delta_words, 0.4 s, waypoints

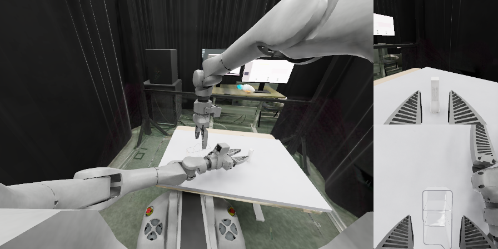R 78 436 565, 0 100 0, 33 0 -95, 86. L 311 491 527, 89 16 43, 43 0 -90, 49. Base. Camera 570, 0 50 87, 100 0 0

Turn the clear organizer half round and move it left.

done
